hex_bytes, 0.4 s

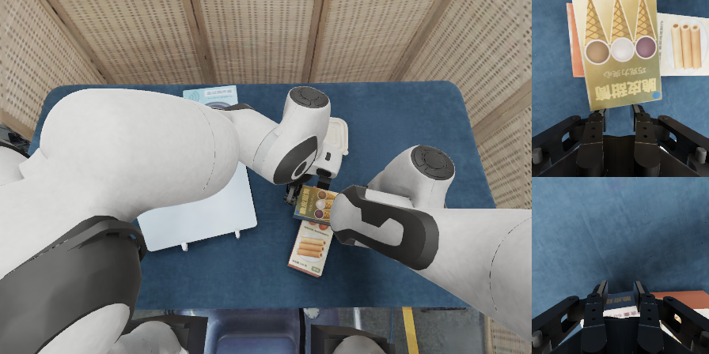R 237 748 195, -7 100 -2, -37 -4 -93, 34. L 74 742 255, 0 98 -21, -33 -20 -92, 28. Camera 826, 0 92 38, 100 0 0

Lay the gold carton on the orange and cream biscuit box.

7FF8088048008008009B07FF8007FC800800800AC9
